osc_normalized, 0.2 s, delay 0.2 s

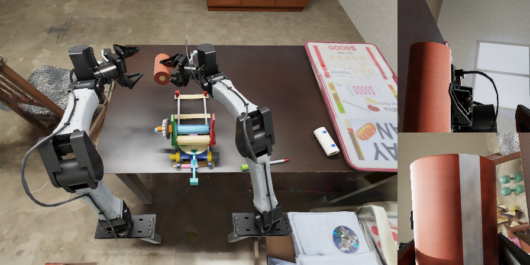R 530 108 271, 30 94 -16, -14 -12 -98, 61. L 504 200 325, 66 -73 -17, 17 -8 98, 96. Camera -98 -2 843, 51 -2 -86, -2 -100 2

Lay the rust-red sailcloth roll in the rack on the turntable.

[-0.028, 0.034, 0.000, 0.020, 0.028, 0.018, 0.57, 0.000, 0.000, 0.000, 0.000, 0.000, 0.000, -0.96]
